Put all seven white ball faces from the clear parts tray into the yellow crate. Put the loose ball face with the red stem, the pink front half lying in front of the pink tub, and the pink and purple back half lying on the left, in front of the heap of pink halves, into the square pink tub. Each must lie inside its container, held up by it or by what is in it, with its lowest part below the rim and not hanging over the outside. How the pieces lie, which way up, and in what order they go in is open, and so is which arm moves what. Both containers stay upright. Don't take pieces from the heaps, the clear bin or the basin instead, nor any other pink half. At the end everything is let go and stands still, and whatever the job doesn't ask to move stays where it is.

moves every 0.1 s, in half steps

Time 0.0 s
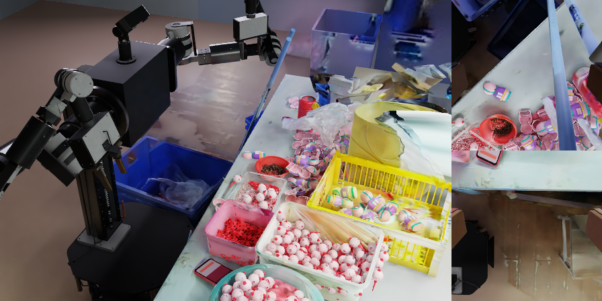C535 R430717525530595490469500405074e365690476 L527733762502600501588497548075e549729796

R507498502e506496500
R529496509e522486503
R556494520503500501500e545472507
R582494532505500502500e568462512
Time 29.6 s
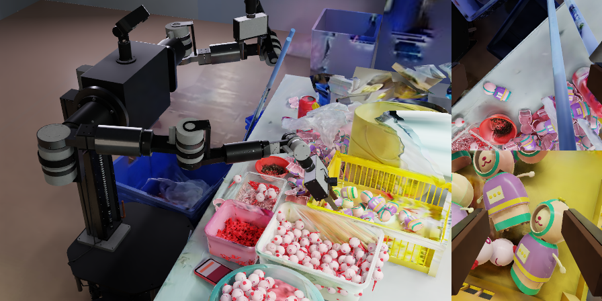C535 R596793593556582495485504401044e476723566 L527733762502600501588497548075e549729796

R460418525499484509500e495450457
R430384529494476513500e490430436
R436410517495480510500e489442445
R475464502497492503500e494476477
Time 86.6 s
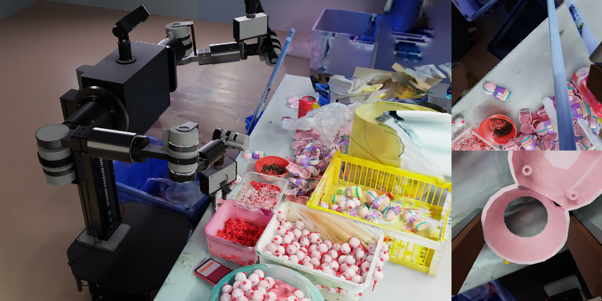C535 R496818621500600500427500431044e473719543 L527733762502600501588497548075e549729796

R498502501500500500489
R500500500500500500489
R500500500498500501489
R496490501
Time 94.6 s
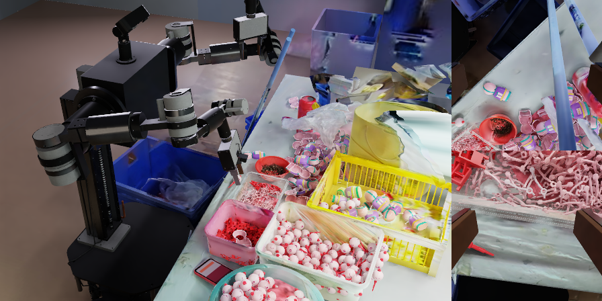C535 R514800639529596496485501401060e473702562 L527733762502600501588497548075e549729796

R455552659499456485500e508528618
R468530594499474492500e500518572
R485510535499490498500e499506526
R496502506
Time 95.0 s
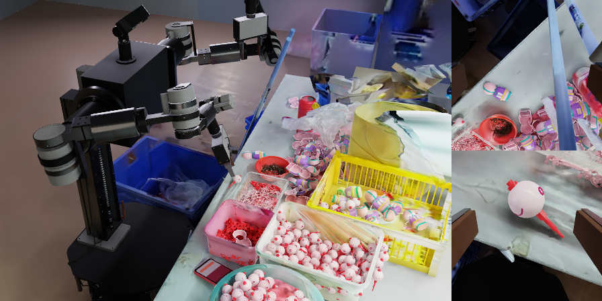C535 R509805656534594501502501400060e474706577 L527733762502600501588497548075e549729796

hold
hold
hold
R506510500500500500484
R511522500500500500484
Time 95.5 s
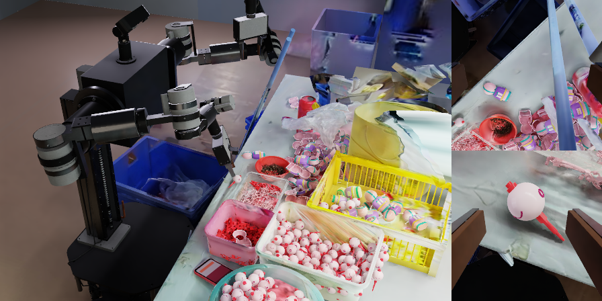C535 R510807656534594501502501400048e474707577 L527733762502600501588497548075e549729796

R511526500500500500495
R511522500e507548491
R509522501e508554487
R507526502
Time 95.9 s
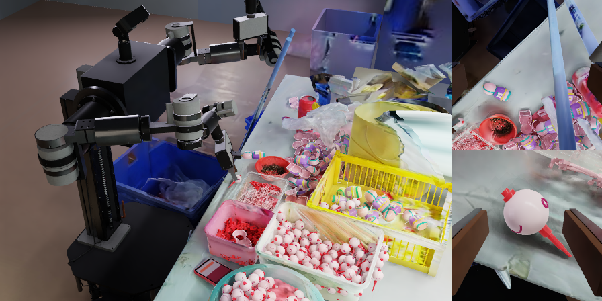C535 R512812656534594501502501400046e475715576 L527733762502600501588497548075e549729796

R508526499
R507524502
R507522502e502546493
R504516501e502550489
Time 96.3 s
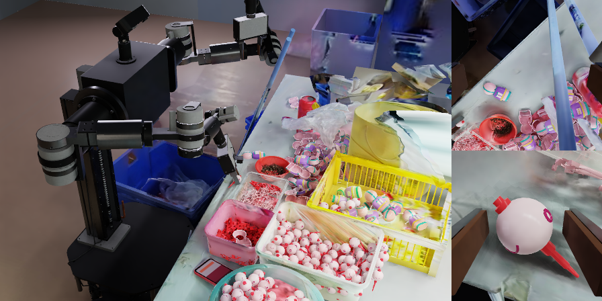C535 R514817656535594501502500400046e476721576 L527733762502600501588497548075e549729796

R499508503503500501474
R500502500500500500474
R502500499500500500490
R500500500500500500490
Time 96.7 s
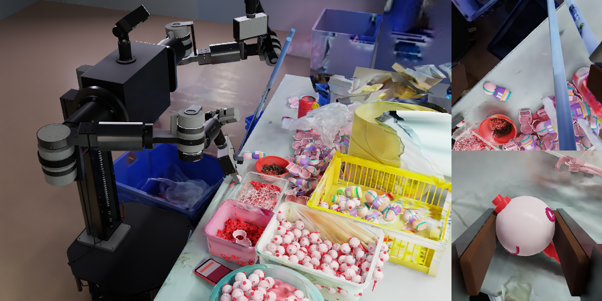C535 R514818656534594501502501400030e476724575 L527733762502600501588497548075e549729796

R499500498500500500490
R498488501
R496476499
R496472499
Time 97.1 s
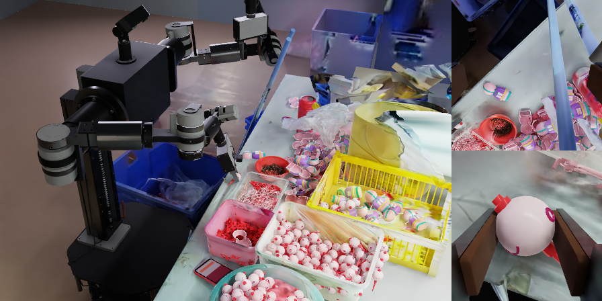C535 R513814656534594502502501400030e476722575 L527733762502600501588497548075e549729796

R496472499e501506491
R496474499e501514491
R496476501
R498478501
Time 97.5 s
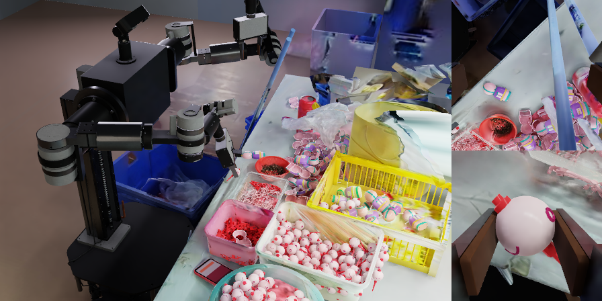C535 R512809656534594502502501400030e476722573 L527733762502600501588497548075e549729796

R498488501
hold
hold
hold
R504454499e499472498
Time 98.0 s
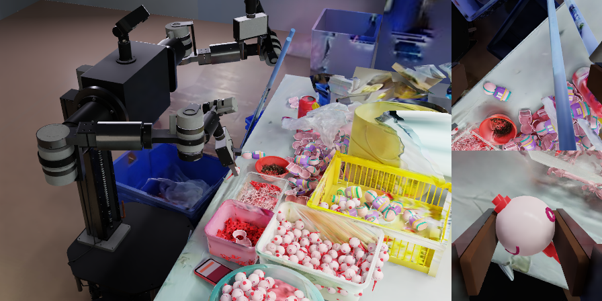C535 R512806656534594502502501400030e476720573 L527733762502600501588497548075e549729796

R504368499e494424494
R501354502e492418495
R501430502e495460498
R500488500
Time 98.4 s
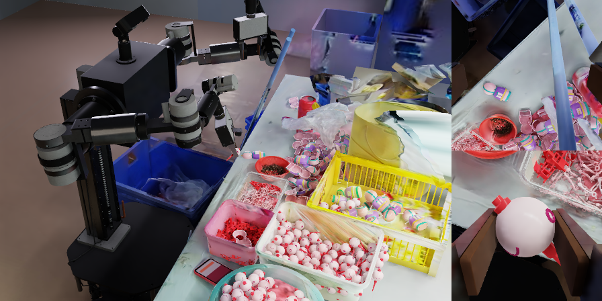C535 R512785656534594502502501400030e475709572 L527733762502600501588497548075e549729796

hold
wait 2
R502500495e501498496
R510500480498494501490e500496481
R517502460497488503490e499494462
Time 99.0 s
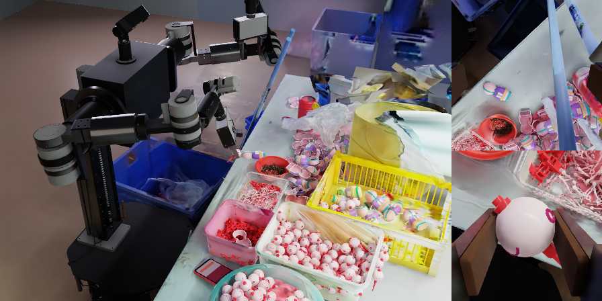C535 R513786653533594502506500400030e474708569 L527733762502600501588497548075e549729796

R525502440497486503490e497490444
R529502421495484504490e494486430
R529502409496482506490e490484419
R528500401498478505490e484484408
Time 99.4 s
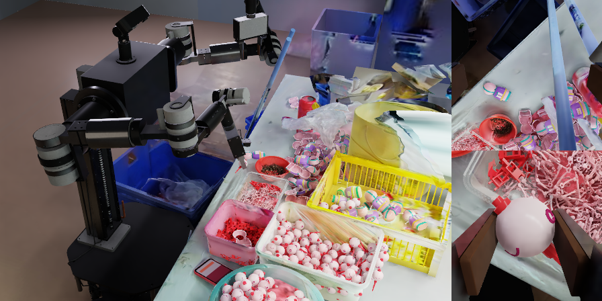C535 R519786636529595504521498402030e472705553 L527733762502600501588497548075e549729796

R527498391499478503490e477482400
R523496387499478503490e470482398
R519494387501476504490e462484401
R513494389503478501490e456484401
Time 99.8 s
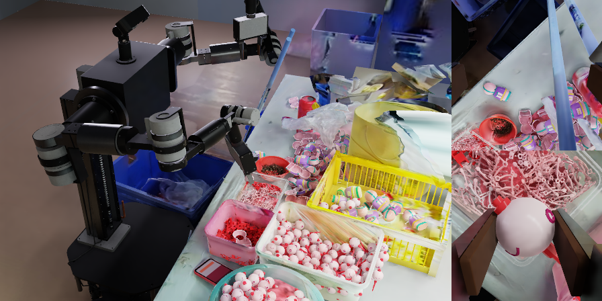C535 R523785615526596509537499407030e467702533 L527733762502600501588497548075e549729796

R508494393502480499490e453486411
R503492403504482499490e451488418
R500492413504484499490e452490426
R498492424503486497490e456492437
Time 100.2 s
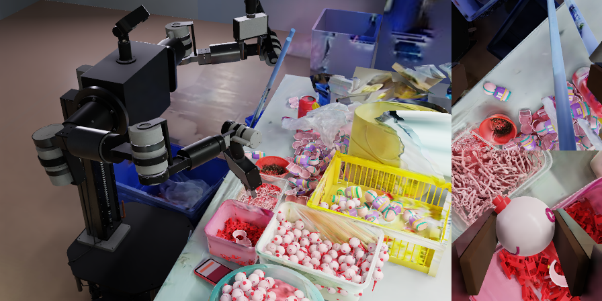C535 R524783592525595516552501415030e455699514 L527733762502600501588497548075e549729796

R497492439503490497490e461494450
R497494456504492499490e471496466
R498498475e482496481
R498500490e494498494
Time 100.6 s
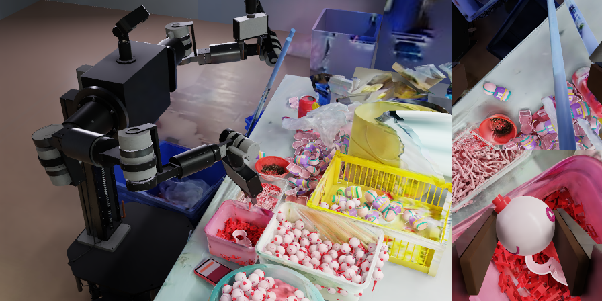C535 R524783584526595519556502417030e450699507 L527733762502600501588497548075e549729796

hold
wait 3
R507544485501496497490e498524490
R513628453501492496490e495568470
R504644446499492498490e494576470
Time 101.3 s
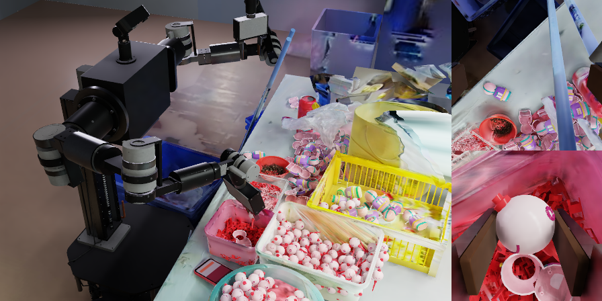C535 R526796579528594521559500420030e449705504 L527733762502600501588497548075e549729796

R495570474e495536485
R496514495
hold
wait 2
R500510500
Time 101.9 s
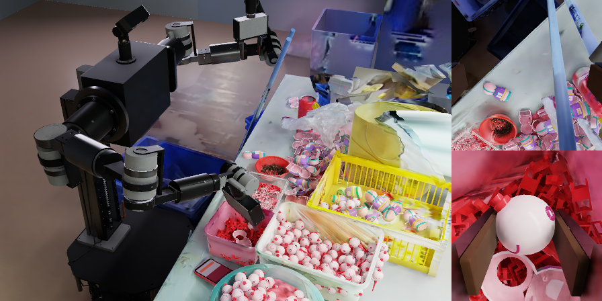C535 R525805576527594521561500421030e449710502 L527733762502600501588497548075e549729796

R500518500
R498518501
R498518501
R500516500
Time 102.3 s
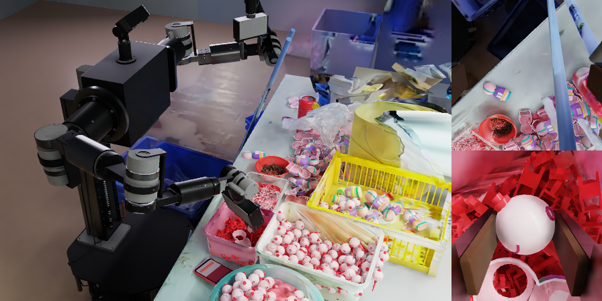C535 R525809576527594521561500421030e449712502 L527733762502600501588497548075e549729796

R500508500
R500502500500500500514
R500502500500500500514
R500502500500500500505
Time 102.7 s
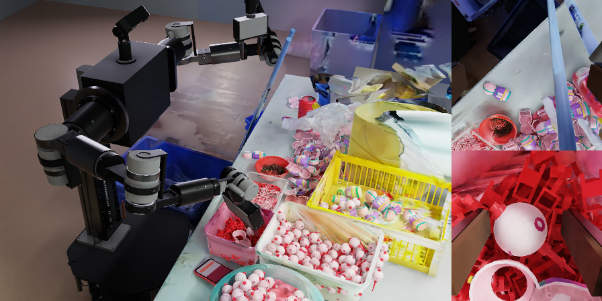C535 R525809576527594521561500421044e450712502 L527733762502600501588497548075e549729796

hold
hold
hold
R500488500
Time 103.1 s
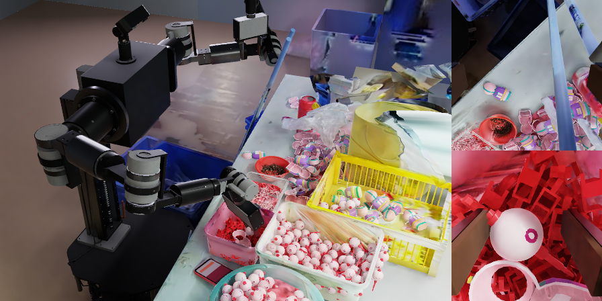C535 R525809576527594521561500421044e449712502 L527733762502600501588497548075e549729796

R500476500
R500472500
R500472500
R502476499
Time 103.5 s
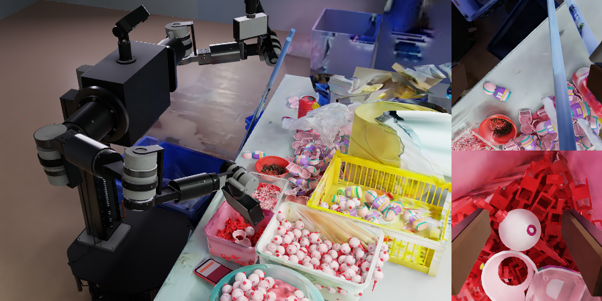C535 R525803576527594521561501420044e449709502 L527733762502600501588497548075e549729796

R502488499
hold
hold
hold
R493472475e481486483
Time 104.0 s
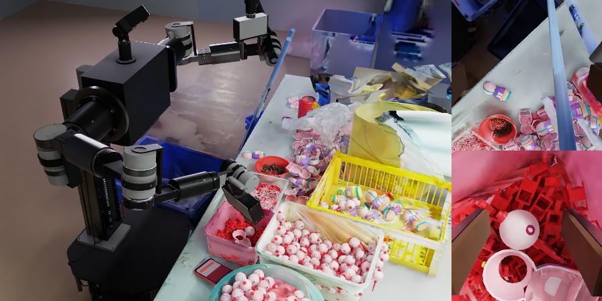C535 R525801575527594521561501421044e445706500 L527733762502600501588497548075e549729796

R473404414496504501500e435450449
R439328360496508501500e378416421
R402284346e332410412
R375286366501500497500e317430423
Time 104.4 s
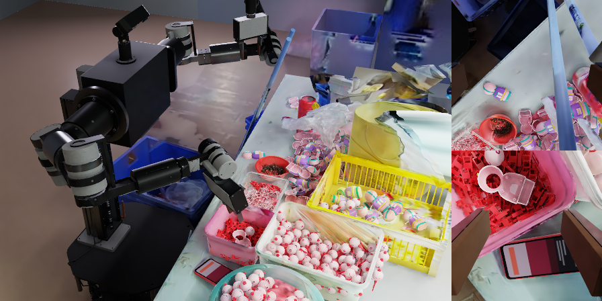C535 R507764546525595519559500419044e421693486 L527733762502600501588497548075e549729796

R374324405505496496500e338458446
R415394448504496494500e394482470
R470462481e460496489
R495492498
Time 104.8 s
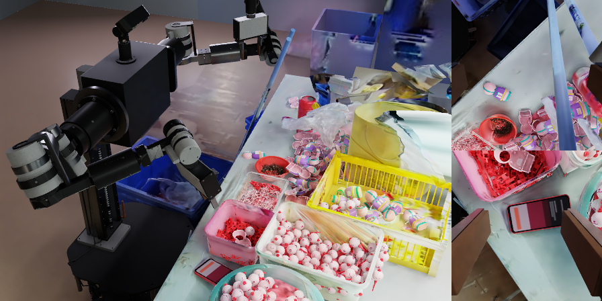C535 R492745537527594521561500421044e400688479 L527733762502600501588497548075e549729796

R500500500
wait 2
L497500497e500498500
L490498489501500502500e500488500
L479496478504500505500e501476497
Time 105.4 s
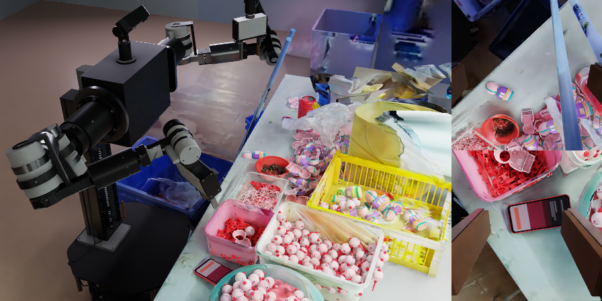C535 R492745537527594521561500421044e400688479 L526733761502600501588498548075e549728796

L469494467506500506500e501466496
L462494459507500508500e499456496
L457498452509498512500e497448497
L451500445509494512500e496442495
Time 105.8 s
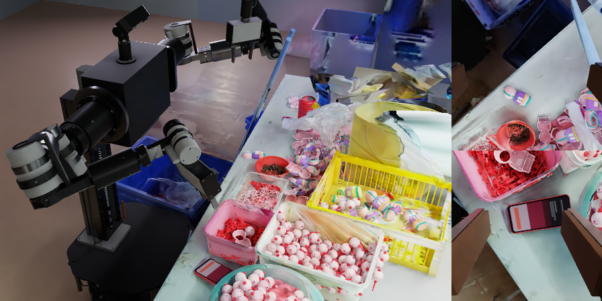C535 R492745537527594521561500421044e400688479 L516732750493599507587503549075e549717794

L447504442509492512500e494434494
L448510438511490513500e489430493
L451514435511486513500e487426492
L457520435509482512500e483426493
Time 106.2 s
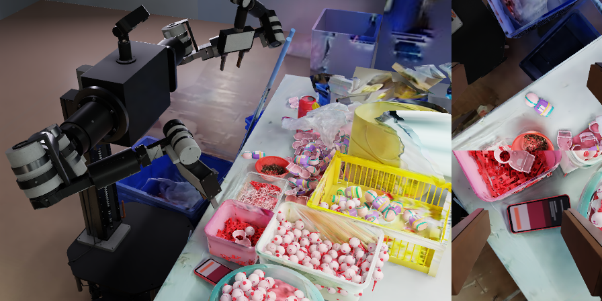C535 R492745537527594521561500421044e400688479 L504735735481597512581509558075e546702793

L464524434507478512500e480428497
L472528434504474511500e477428495
L485534435503470509500e475430496
L497536437503470508500e473434495
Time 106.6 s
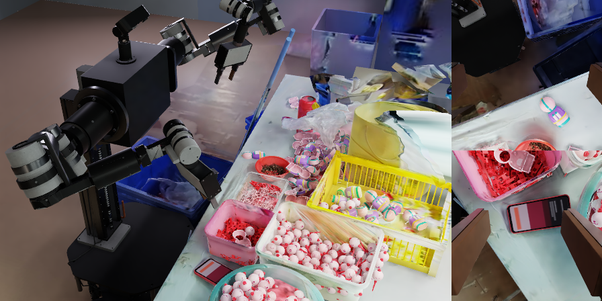C535 R492745537527594521561500421044e400688479 L498742719469595509566514574075e541686792

L508536440499470504500e473438495
L519536446499468503500e471442498
L528534454498468501500e471448498
L536530459496470499500e474454499
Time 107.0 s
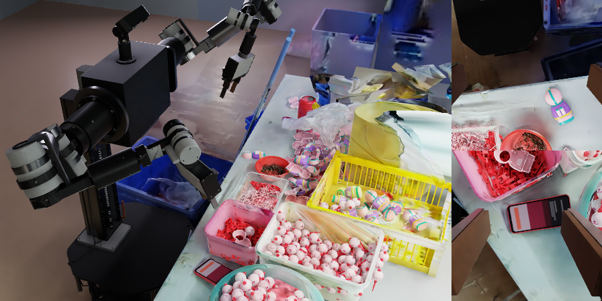C535 R492745537527594521561500421044e400688479 L503750707466594499545517587075e535674791

L539526467495474498500e475460501
L539522473497478497500e478466499
L534518481497482497500e483474500
L526512489497486497500e486482503
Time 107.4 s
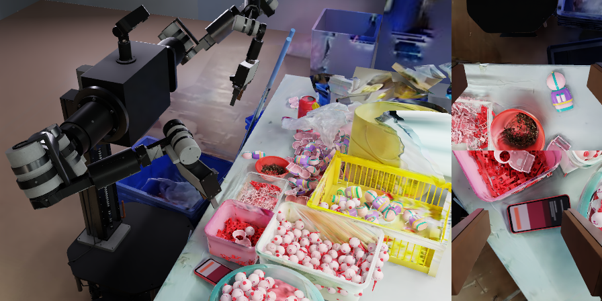C535 R492745537527594521561500421044e400688479 L511755702469595491531520593075e531668790

L515506495497492499500e492490503
L506502498e498496501
hold
hold
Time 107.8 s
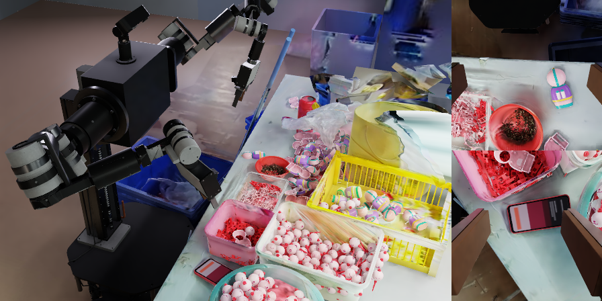C535 R492745537527594521561500421044e400688479 L512755701469595489529520594075e530666790

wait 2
L502510495502498499500e500496489
L509542484504492501500e500490464
L519582476509486501500e499486432
L530614478515480499500e497484408
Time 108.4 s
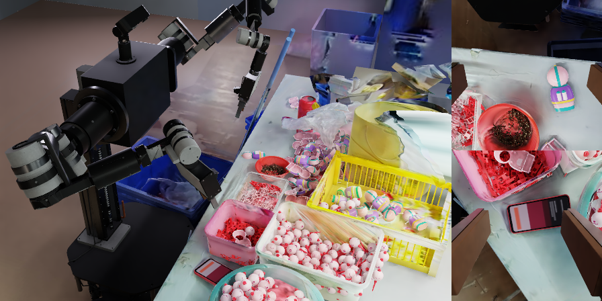C535 R492745537527594521561500421044e400688479 L515765698470595490523517596075e530665783

L545632490515476495500e491486393
L562636507515476488500e488490390
L572626523517476483500e485496393
L572604534515480482500e483502406
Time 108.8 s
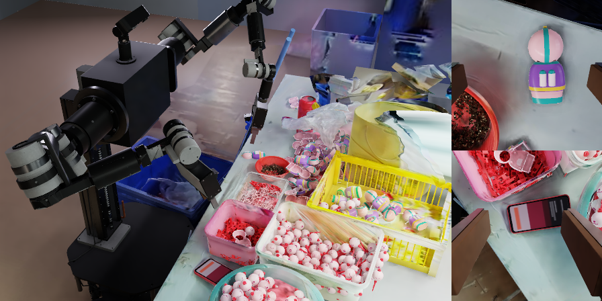C535 R492745537527594521561500421044e400688479 L530797699481598496503504600075e527663758

L562574535511486483500e485502429
L539540526507492489500e489502457
L514514510e496502484
hold
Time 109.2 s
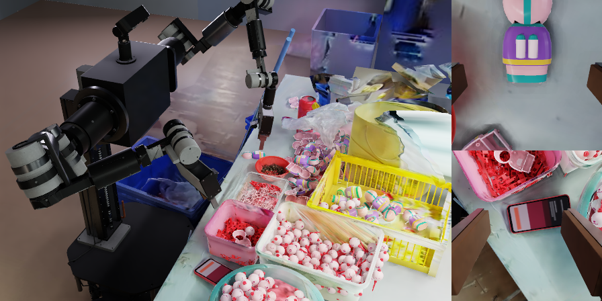C535 R492745537527594521561500421044e400688479 L537804703488599499498500600075e525663749

hold
hold
hold
L498512501500500500487
L498524501500500500487
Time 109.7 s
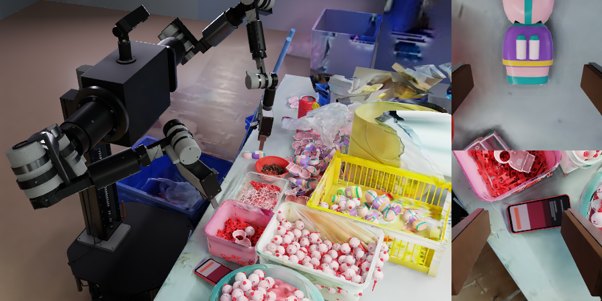C535 R492745537527594521561500421044e400688479 L537806703488599499498501600065e526664749

L496528501
L496528501e519524500
L498524501503502501500e518524502
L496524499
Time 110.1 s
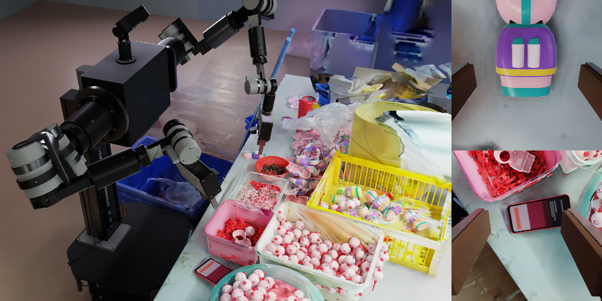C535 R492745537527594521561500421044e400688479 L537812703488599500499500600063e529668747

L496528499
L496528501
L496526501
L496526501
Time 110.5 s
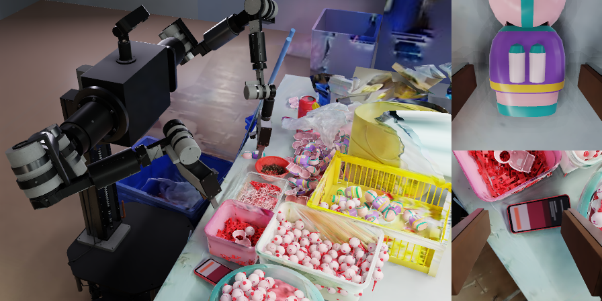C535 R492745537527594521561500421044e400688479 L536818703488599500499500600063e530672744

L496516501
L498504501500500500469
L500500500500500500469
L500500500500500500485
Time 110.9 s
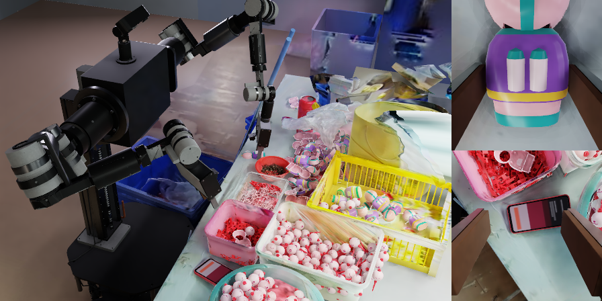C535 R492745537527594521561500421044e400688479 L536819703488599500499499600048e530672744

L500500500500500500485
L500500500500500500485
L499488498
L499476496
L499474496
L499474496
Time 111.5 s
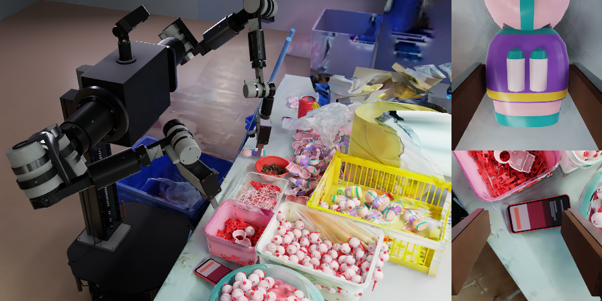C535 R492745537527594521561500421044e400688479 L535814702488599501499499600048e529670745

L498472494
L498472494
L499482496
L499482496
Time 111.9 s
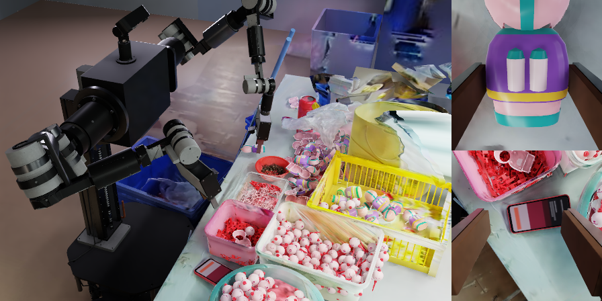C535 R492745537527594521561500421044e400688479 L535809701488599500499499600048e527667747

L499474496e499490520
L499472496e499490522
L498474494
L498474494
